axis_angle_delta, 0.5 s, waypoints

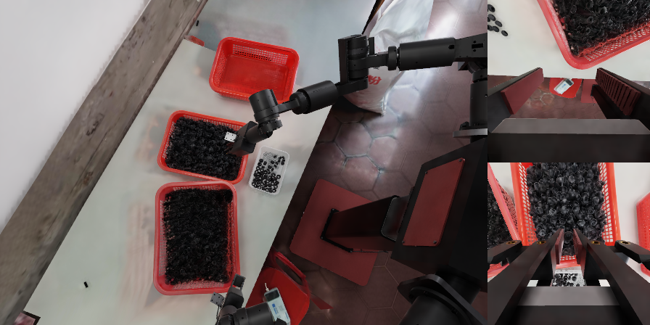R 611 15 148, 37 4 -93, 11 -99 0, 17. L 389 464 184, 4 -1 -100, 4 -100 2, 86. Camera 424 292 1245, 10 -22 -97, -91 -42 0

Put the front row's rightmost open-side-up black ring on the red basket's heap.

right position: 2.4 0.5 -1.0; rotation: 0.10 -0.99 -0.11 2.5; gripper: 1.2
left position: -0.2 0.1 -0.1; rotation: 0.11 0.89 0.45 0.1
